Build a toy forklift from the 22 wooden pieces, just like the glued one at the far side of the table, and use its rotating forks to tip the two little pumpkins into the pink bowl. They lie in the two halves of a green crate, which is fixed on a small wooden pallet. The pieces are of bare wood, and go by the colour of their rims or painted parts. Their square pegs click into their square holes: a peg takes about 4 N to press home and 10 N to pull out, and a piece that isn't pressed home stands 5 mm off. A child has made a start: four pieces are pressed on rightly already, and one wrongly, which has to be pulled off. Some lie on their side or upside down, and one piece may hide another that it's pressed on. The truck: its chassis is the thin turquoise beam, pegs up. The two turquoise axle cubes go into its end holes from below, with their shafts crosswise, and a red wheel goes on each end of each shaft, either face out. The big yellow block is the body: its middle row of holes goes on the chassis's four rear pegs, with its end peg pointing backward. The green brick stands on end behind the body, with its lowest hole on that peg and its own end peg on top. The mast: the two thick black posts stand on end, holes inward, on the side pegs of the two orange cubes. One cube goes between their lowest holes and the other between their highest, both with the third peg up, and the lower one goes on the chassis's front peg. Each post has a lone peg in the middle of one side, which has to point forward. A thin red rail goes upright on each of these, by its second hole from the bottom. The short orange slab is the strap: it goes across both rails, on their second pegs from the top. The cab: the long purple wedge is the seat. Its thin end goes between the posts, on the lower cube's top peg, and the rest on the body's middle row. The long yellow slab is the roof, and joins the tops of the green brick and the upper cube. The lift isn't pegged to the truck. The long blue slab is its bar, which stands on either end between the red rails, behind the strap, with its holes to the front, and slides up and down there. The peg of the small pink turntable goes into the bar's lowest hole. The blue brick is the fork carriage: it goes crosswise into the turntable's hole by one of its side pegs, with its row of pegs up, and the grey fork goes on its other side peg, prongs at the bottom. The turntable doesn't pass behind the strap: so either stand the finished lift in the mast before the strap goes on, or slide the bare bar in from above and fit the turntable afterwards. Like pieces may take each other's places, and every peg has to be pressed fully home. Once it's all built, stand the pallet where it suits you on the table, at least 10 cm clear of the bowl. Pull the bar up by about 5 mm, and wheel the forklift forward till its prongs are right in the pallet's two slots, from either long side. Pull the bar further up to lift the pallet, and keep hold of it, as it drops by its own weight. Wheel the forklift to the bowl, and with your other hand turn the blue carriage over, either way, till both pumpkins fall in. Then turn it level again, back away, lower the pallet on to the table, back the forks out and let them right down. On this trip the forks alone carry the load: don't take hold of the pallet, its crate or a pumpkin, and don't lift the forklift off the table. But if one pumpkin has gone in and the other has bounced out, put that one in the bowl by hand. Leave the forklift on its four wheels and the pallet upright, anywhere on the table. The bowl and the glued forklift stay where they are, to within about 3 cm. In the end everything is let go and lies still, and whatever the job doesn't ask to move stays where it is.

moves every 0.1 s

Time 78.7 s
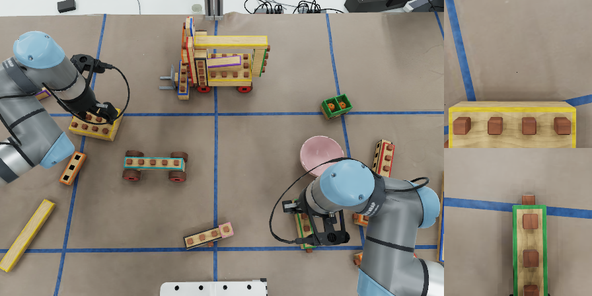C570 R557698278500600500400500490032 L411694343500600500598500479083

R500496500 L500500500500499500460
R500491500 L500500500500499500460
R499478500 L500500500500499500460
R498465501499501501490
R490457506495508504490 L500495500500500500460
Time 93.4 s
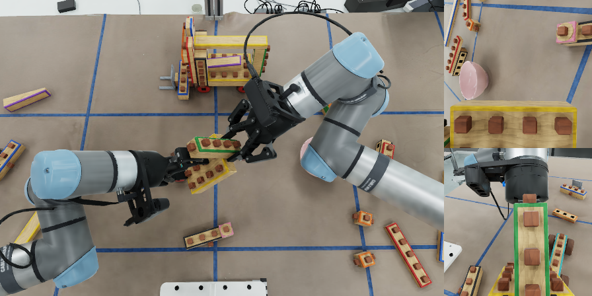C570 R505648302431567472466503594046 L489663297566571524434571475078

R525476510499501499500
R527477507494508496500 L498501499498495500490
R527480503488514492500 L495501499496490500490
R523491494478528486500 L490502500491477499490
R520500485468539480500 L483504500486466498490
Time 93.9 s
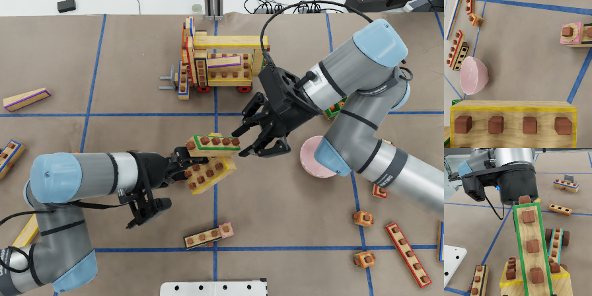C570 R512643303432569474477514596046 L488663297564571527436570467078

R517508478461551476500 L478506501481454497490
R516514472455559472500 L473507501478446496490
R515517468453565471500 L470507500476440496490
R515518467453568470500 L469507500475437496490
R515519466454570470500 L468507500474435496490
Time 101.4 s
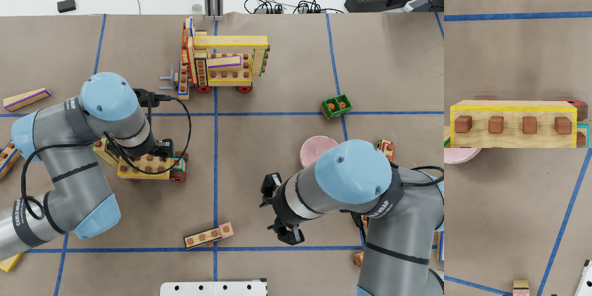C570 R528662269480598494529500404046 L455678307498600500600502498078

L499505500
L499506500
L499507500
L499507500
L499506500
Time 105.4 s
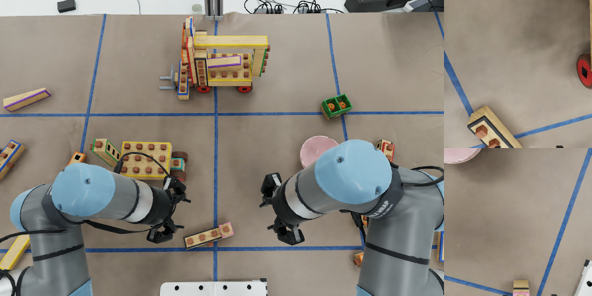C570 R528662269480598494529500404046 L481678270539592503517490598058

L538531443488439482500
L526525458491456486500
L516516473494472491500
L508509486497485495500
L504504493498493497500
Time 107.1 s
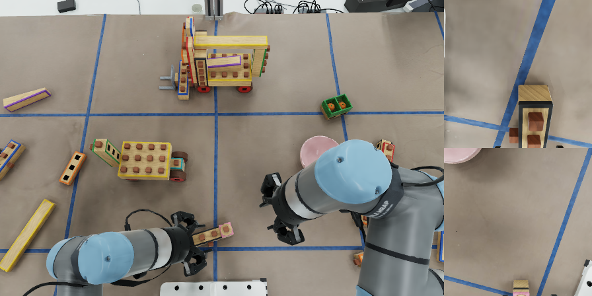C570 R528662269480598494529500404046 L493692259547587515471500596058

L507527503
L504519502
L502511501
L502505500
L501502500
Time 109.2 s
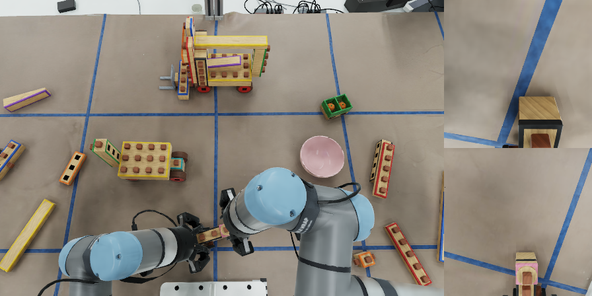C570 R506676264480598494529500404046 L494698259547587514471500596043

R498502499
hold
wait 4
R501507500
R500514501
R500529501
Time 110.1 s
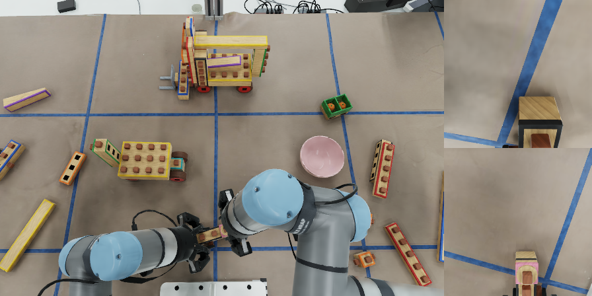C570 R505678264480598494529500404046 L494698259547587514471500596043

R500542501
R501544501
R501543501
R501532500
R501523500
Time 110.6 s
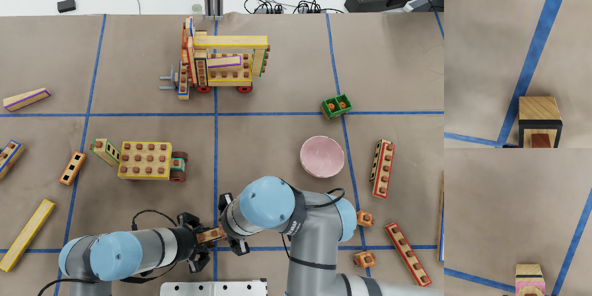C570 R505689264480598494529500404046 L494698259547587514471500596043

R501514500
R501508500
R501504500
R501502500
R501501500500500500460
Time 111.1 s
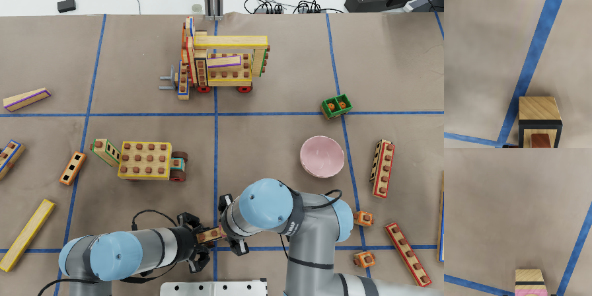C570 R505692264480598494529500404046 L494698259547587514471500596043

R501501500500500500460
R501500500500500500460
hold
R500500500500500500466
R502496500500500500470
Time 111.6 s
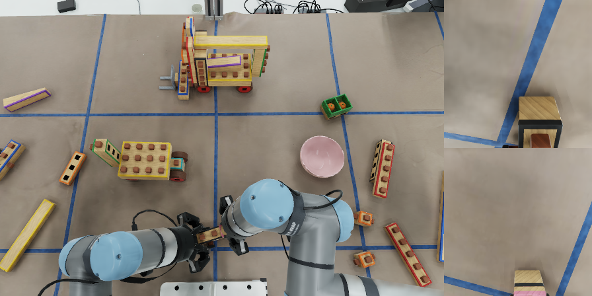C570 R505692264480598494529500404031 L494698259547587515471500596043

R502497500500500500470
R502497500500500500470
R501497500
R501498500
R501498500
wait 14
L498502500
L497503500
L495506499
L493508499
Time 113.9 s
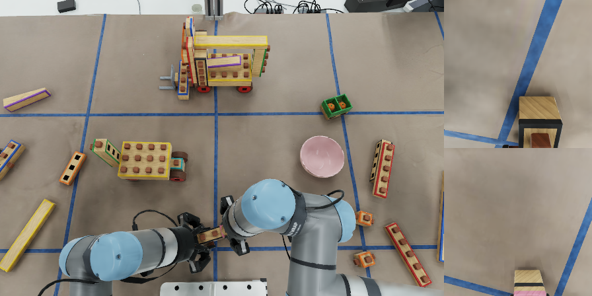C570 R506691264480598494529500404031 L495698259548587515471500596043

R500498501 L493508499
R499498501 L493508499
R498497501 L493508499
R498496501 L493508499
R498496501 L493508499
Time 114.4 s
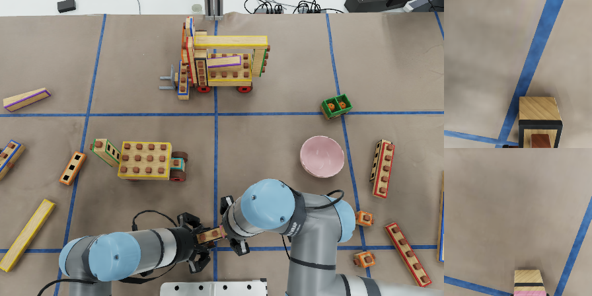C570 R506691264480598494529500404031 L495698259549586515471500596043

R498496501 L493508499
R498495501 L493508499
R499493501 L493508499
R499492501 L493508499
R500492501 L493507499
R500492501 L493507499
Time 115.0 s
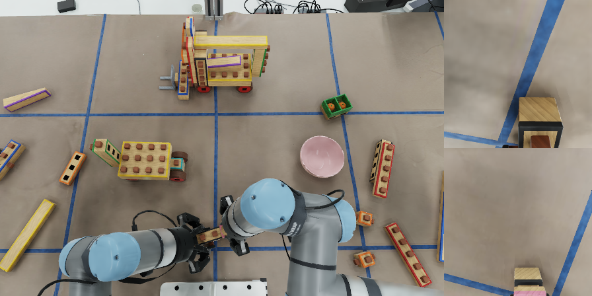C570 R506690264480598494529500404031 L495698259549586515471500596043

R501492501 L493507499
R501491501 L493507499
R501489501 L493507499
R500491501 L493507499
R500492501 L493507499
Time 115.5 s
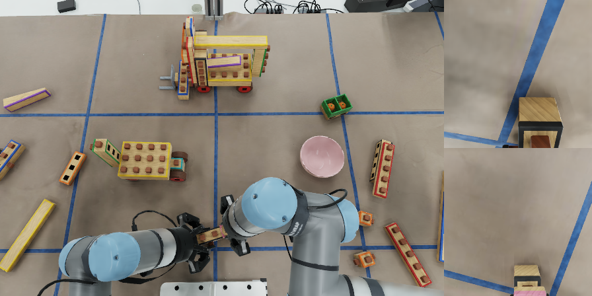C570 R506688264480598494529500404031 L494698259549586515471500596043

R500495501 L493507499
R500496501 L494507499
R500497501 L494507499
R500497502 L494507499
R500498502 L493507499
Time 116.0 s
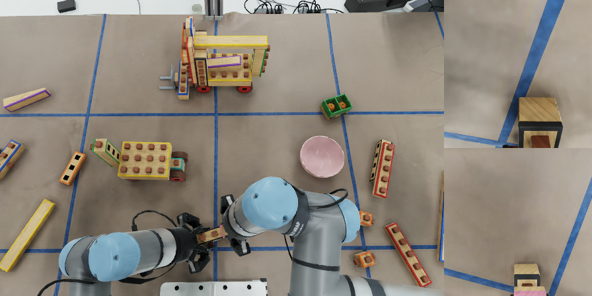C570 R506687264480598494529500404031 L494698259549586515471500596043

R500498501 L493507499
L494507499
L494507499
L494507499
L494507499
L493507499
R499496500 L496504500
R500491500 L498501500
R505482505 L499500500500499502514
R510474511 L500500500500499502512
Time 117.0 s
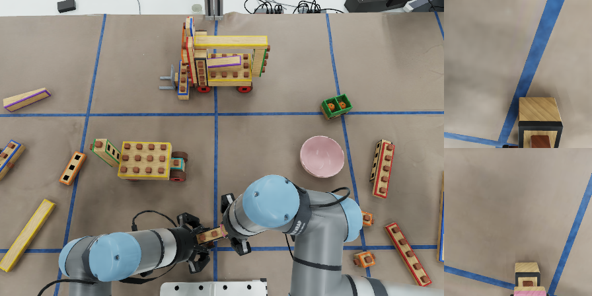C570 R506685264480598494529500404031 L494698259548586515471500596043

R516467519501499502490 L500500500500499501512
R521462525502497504490 L500500500500500501512
R524454534506492510490 L496492499500500500511
R525448541509488516490 L492484498
R528438551513482523490 L482473497501502501500
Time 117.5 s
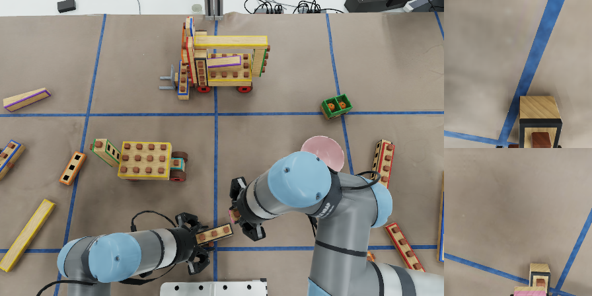C570 R512673273473596497533506406031 L494697259547587515471500596055

R530429558516478529490 L472466496501503502500
R532422564518475533490 L458470501505510505500
R534417567519473536490 L445477506508516509500
R534418566520473535490 L427485514513525513500
R535421564519473534490 L412492519517532517500
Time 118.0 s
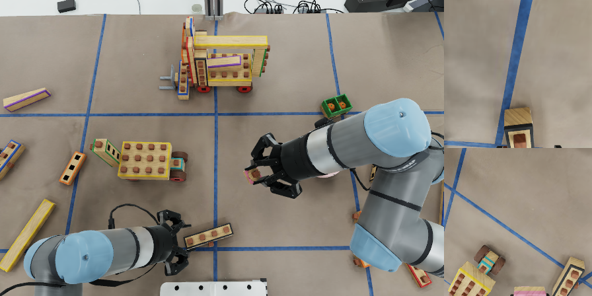C570 R520650292442582502548536420031 L480689259543589515483492598055

R531435553517478528490 L400495523520537520492
R526447543514482523490 L392497525521541522492
R519465528509488515490 L388497526522542523492
R513478518506492510490 L386498527522543524490
R507488510503495505490 L385498528523544524500
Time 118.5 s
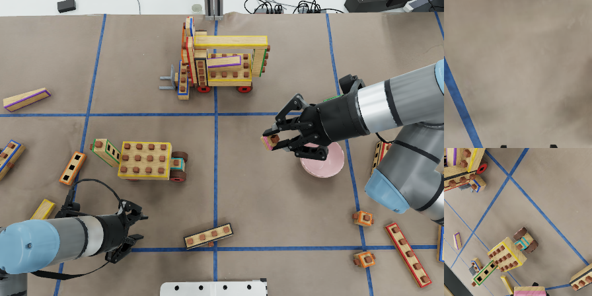C570 R527635303426567500551556434031 L452689266531593519523474594047

R504494505502497503490 L385497528523544524500
R502498503 L385497528523545524500
L385497528523544524500
L385497528523544524500
L385496529524544524500
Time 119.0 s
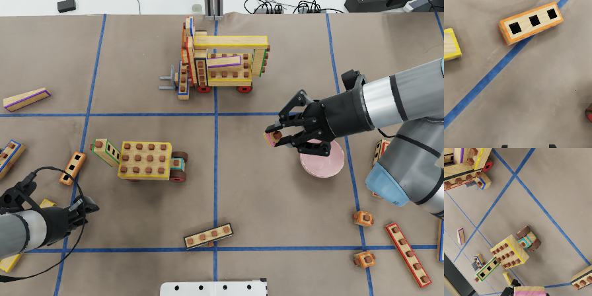C570 R528634305424565499551558436031 L414688275518593531572466561045

L385496529524544524500
L384497529524544525500
L384497528524544525500
L384497528523544525500
L384497528523544525500
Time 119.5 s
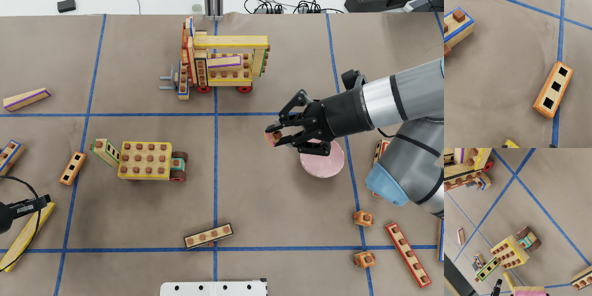C570 R528634305424565499551558436031 L381688283513587547597478513045

L384497528523544525500
L388496527523542524500
L392496525522541523500
L410496520518534519500
L426497516515527515500
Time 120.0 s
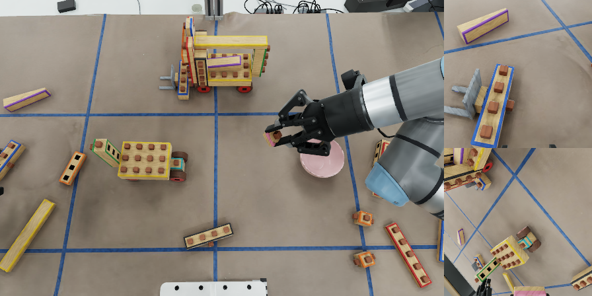C570 R527634305424565499551558436031 L349687291517579559595503469045

L449497510510518510500
L468498506506511507500
L482499503503506504500
L491499502502503502500
L496500501
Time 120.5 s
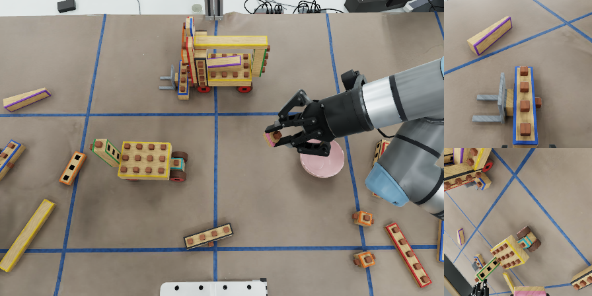C570 R527634305424565499551558436031 L339687293519576562590513458045

L498500501
hold
hold
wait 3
L503503506
L504506511
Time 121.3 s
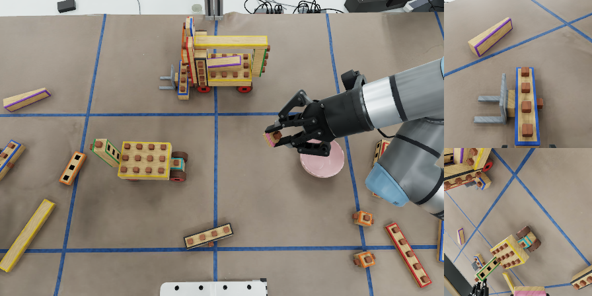C570 R527634305424565499551558436031 L339687293519575563590513458045

L507515521
L509523530
L508529526
L506532520
L503526512
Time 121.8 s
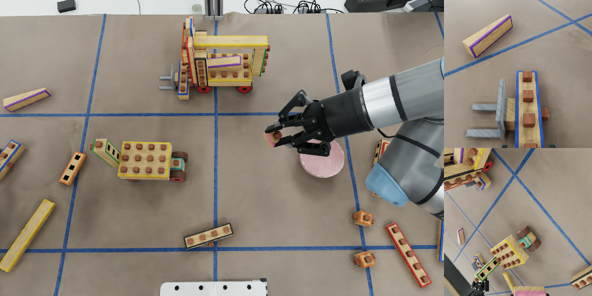C570 R527634305424565499551558436031 L341693300519575563590513458045

L502519506
L501511503
L501506501
L500503500
L500502499
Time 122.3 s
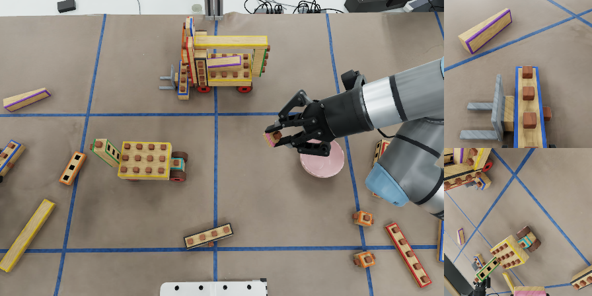C570 R527634305424565499551558436031 L341697302519576563590513458045

hold
hold
hold
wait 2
L500499500500500500460
L500499500500500500460
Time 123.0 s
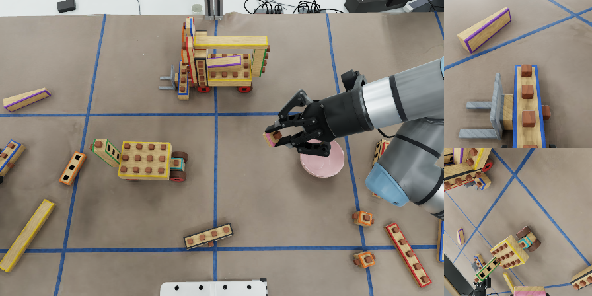C570 R527634305424565499551558436031 L341697301519576563590513457045

L500499500500500500460
hold
L499500500500500500466
L499500500500500500468
L499500500500500500468
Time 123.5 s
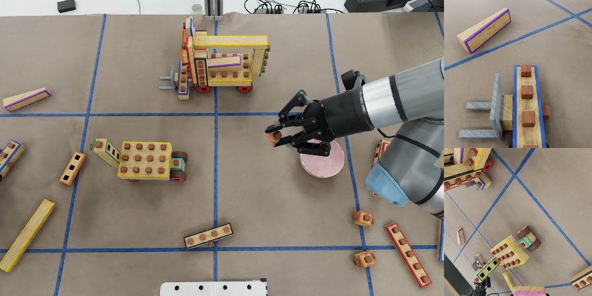C570 R527634305424565499551558436031 L341697301519576563590513457032

L499500500500500500468
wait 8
L500492500
L500485500
L503470500
L506458500
L521448500498500498490
L534442500496500496490
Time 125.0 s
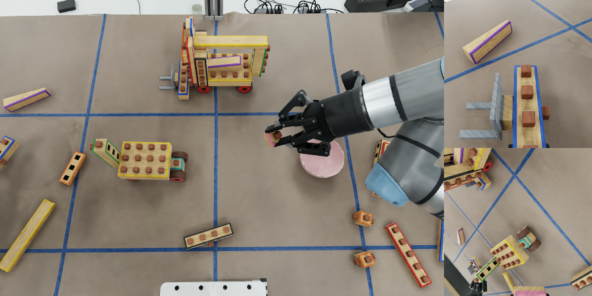C570 R527634305424565499551558436031 L342690301519576563590513457032

L556433499492500493490
L574425499490500491490
L588417498488500489490
L598410498487500488490
L603410498486500487490
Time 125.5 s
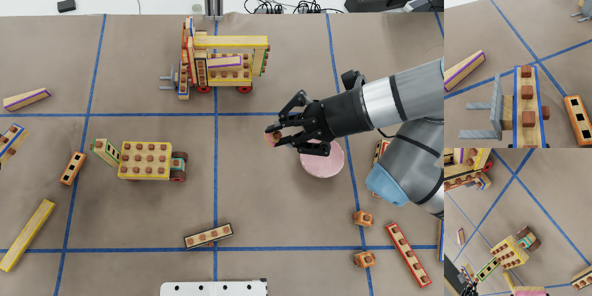C570 R527634305424565499551558436031 L365666301526580554590500457032

L605412497486500487490
L607422498485500487490
L608432497485500487490
L608445497485500486490
L608455497486500486490
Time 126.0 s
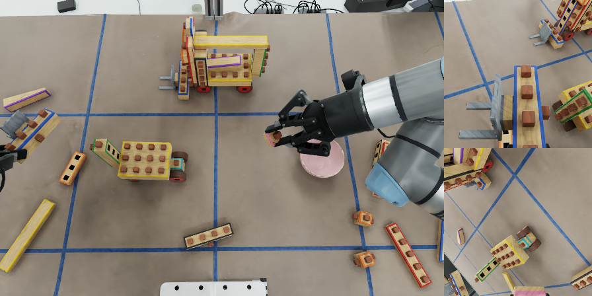C570 R527634305424565499551558436031 L396645301537583542589481459032

L608463497486500486490
L608468497486501486490
L608471497486501487490
L609472497485501487490
L609473497485500487490
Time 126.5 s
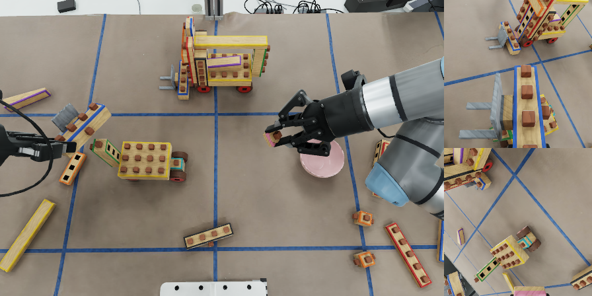C570 R527634305424565499551558436031 L428636301549582530585463462032

L609474497485500487490
L608482497485500487490
L608488497485500487490
L608501497485500487490
L609512497485500487490
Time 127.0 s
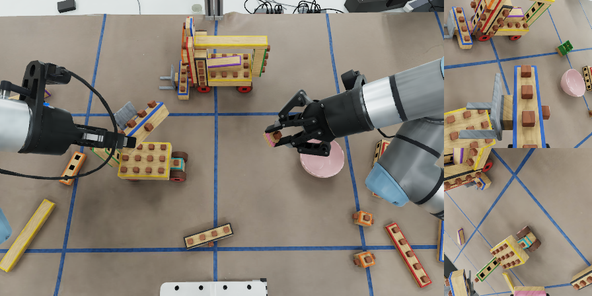C570 R527634305424565499551558436031 L460631301560578517579446470032

L609525497485500486490
L609534497485500486490
L607537497486500487490
L605537496486501487490
L591530496488501489490
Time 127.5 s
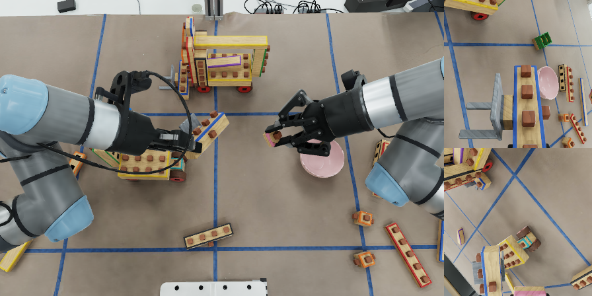C570 R527634305424565499551558436031 L489640301569572508571433478032

L578524496490501490490
L555516497493500493490
L537509498495500495490
L522505498497500497490
L513502499
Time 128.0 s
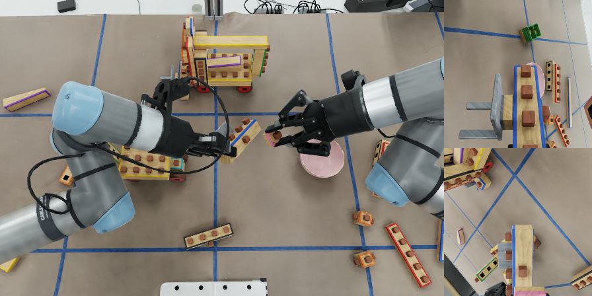C570 R527634305424565499551558436031 L507646300575566501565426484032

L507500498
L504499498
L503499498
L503499499
L502499499
L502499499
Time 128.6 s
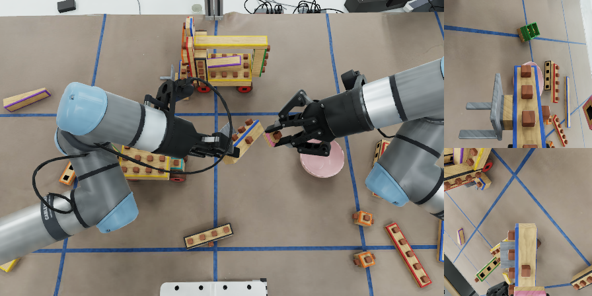C570 R527634305424565499551558436031 L508646300575566501565426484032

hold
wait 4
R495505501
R490510502
R486516503
R482520503500500499490
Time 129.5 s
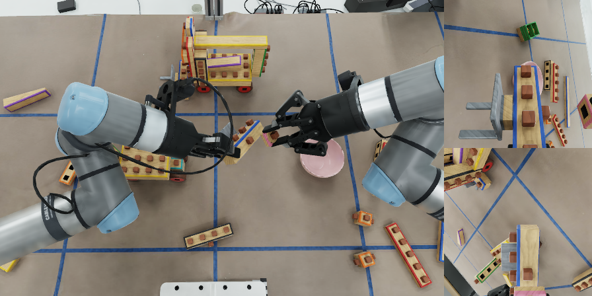C570 R526635305424565499551558436031 L509646300575566501565426484032

R486516502
R489512501
R494508501
R497505500
R498503500
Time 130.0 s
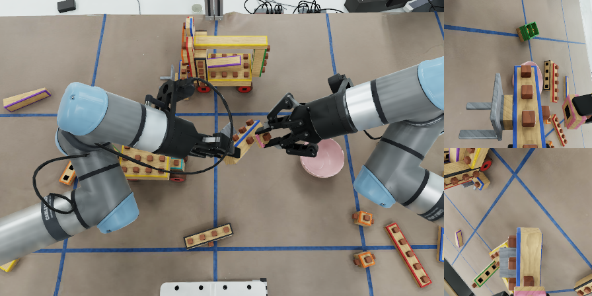C570 R523638306425566499551558436031 L509646300576566501565426484032

R499502500
R499502499
hold
hold
hold
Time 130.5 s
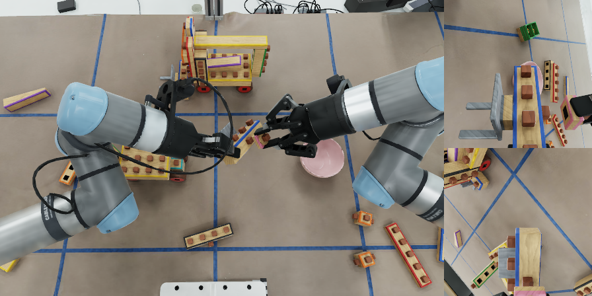C570 R523639306425566499551558436031 L509646300575566501565426484032

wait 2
R498503501
R496507502499500500490
R495509502
R494510502
R495507501
R496505501
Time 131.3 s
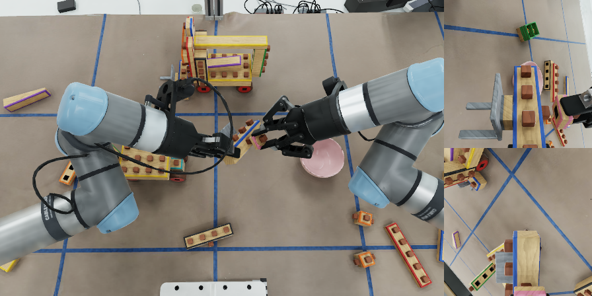C570 R521642306425566499551557436031 L509646300575566501565426484032

R498502501
R498501500
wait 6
R500500501501501500490
R500501501502502500490
hold
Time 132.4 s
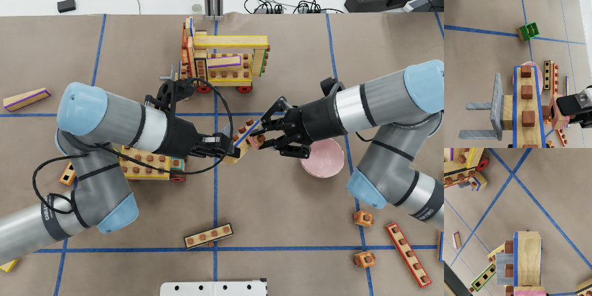C570 R521642306425566499551557436031 L509646300575566501565426484032

hold
R500501500
R499502500
R498502500
R498503501
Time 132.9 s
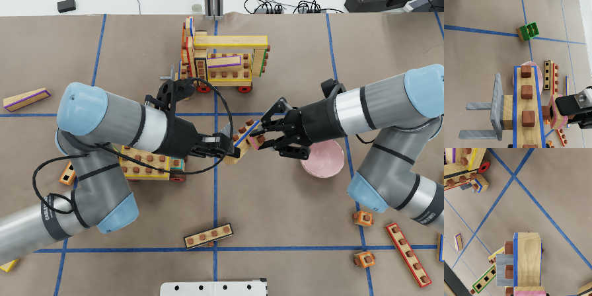C570 R521643306425566501550558436031 L509646300575566501565426484032

R498502501
R498502501
R497502501
R497501501
R496501500
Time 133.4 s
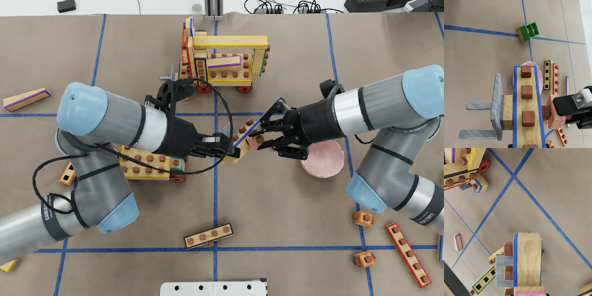C570 R520643306425566502550558436031 L509646300575566501565426484032

R496500500
R497500500
R497501501
R498502501
R498502501
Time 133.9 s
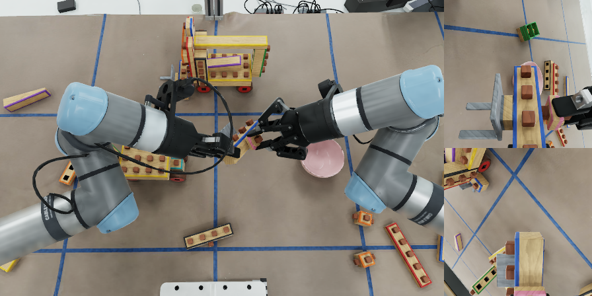C570 R519643307425566502550558436031 L509646300575566501565426484032

R499502501
R499502501
hold
hold
hold
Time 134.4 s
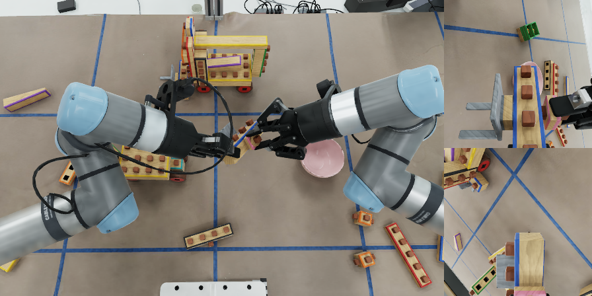C570 R519644307425566501550558436031 L509646300575566501565426484032

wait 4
R500501500
R499502500
R498503501
R497505501500499501490
R495506501
R495506501
R495506501
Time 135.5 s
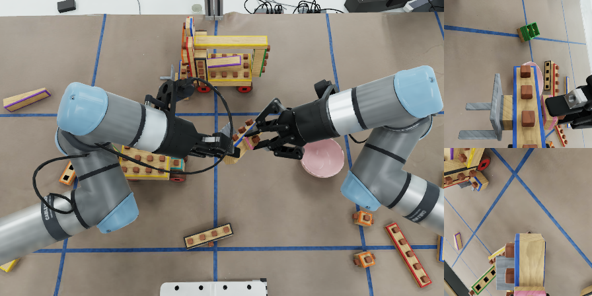C570 R518645307424565501550559436031 L509646300575566501565426484032

R496505500
R497504500
R498503499
R499502499
hold
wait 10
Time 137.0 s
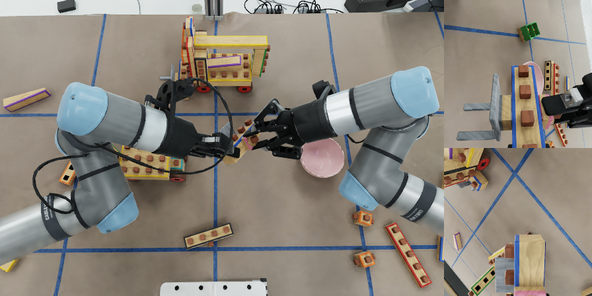C570 R517646307424565500550559436031 L508646300575566501565426484032

R499500500499500500514
R500500500499500500514
R500500500499500500514
R500500500500500500514
R502498500500500500514
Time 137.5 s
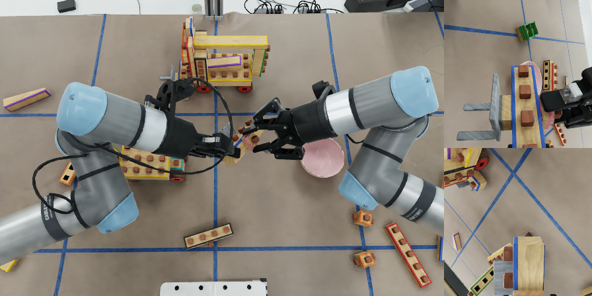C570 R518646307424565500550558436045 L509646299576565501564425484032

R505495500 L499502501
R516486500501499500500 L499502501
R527477499 L499502501
R538482494506494499500 L499502501
R545488490510490498500
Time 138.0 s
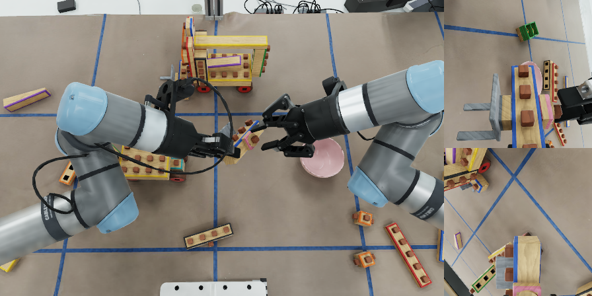C570 R522643307424565500551559437045 L509646300576565501565425484032

R557506480520481496500
R566521472528474494500
R576534465537467493500
R583543460542462491500
R587549456545459491500
